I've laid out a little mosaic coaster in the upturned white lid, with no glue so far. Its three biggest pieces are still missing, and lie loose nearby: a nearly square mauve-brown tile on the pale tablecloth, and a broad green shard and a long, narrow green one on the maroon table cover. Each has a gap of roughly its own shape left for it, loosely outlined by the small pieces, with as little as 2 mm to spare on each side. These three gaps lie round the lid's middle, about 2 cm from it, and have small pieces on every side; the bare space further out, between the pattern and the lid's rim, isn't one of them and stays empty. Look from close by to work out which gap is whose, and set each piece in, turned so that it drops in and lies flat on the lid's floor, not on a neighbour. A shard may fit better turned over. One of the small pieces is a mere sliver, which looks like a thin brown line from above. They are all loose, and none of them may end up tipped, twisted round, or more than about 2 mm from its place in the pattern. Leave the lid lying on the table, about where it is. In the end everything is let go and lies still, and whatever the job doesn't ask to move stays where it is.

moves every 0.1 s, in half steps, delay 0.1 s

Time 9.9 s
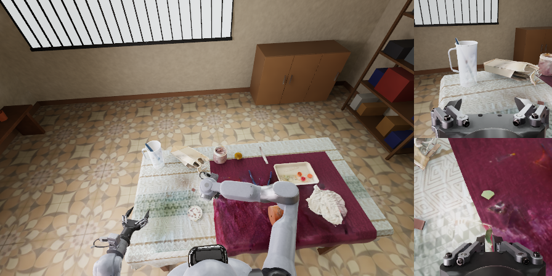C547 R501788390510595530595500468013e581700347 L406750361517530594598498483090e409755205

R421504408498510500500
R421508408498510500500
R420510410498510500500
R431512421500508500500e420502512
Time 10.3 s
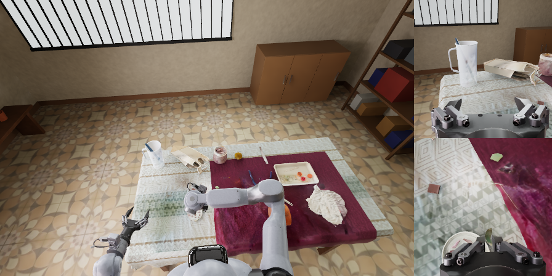C547 R486788372512595528592500460013e566702351 L406750361517530594598498483090e409755205

R442514432500506500500e429502507
R464516454
R475516471500504500500
R491512487
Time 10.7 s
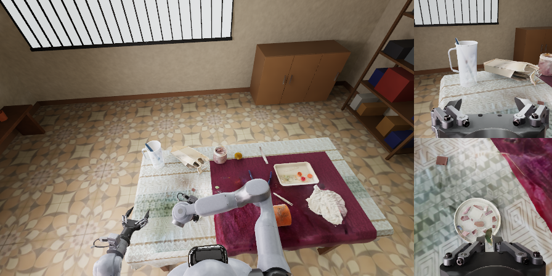C547 R475790361513595528590501457013e554703352 L406750361517530594598498483090e409755205

R497506494
R500504500
R500504500
R500504500
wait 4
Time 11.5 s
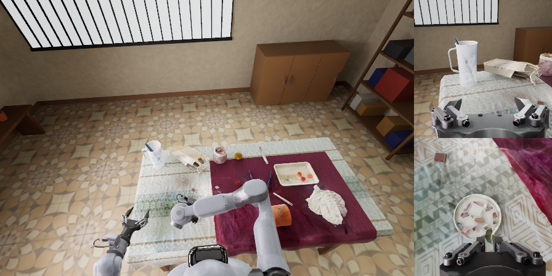C547 R474792360513595528590500456013e553704352 L406750361517530594598498483090e409755205

R512504521
R524508543
R526516545
R519522532500498500500
R509518515
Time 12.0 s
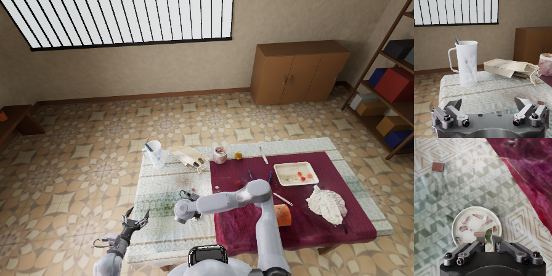C547 R478794366513595528590500456013e556705352 L406750361517530594598498483090e409755205

R505510507
hold
R500502502
hold
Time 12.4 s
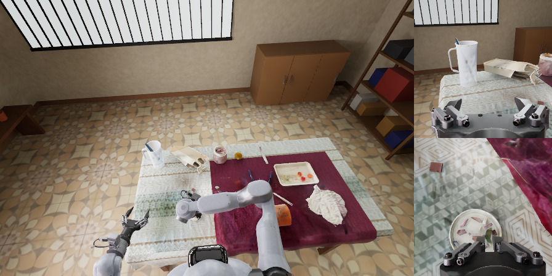C547 R479796367513595528590500457013e557706352 L406750361517530594598498483090e409755205

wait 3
R500502500
R500504500
R500504500
R500504500
hold
R500502500
